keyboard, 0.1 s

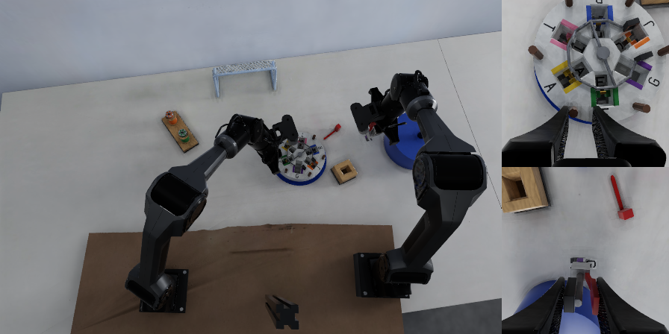R 340 879 421, 0 100 0, -23 0 97, 27. L 64 938 370, 36 93 10, 27 0 -96, 24. Camera 991, -1 95 33, 100 1 0

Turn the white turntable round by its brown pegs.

R> x3 L> d1 s7 q3
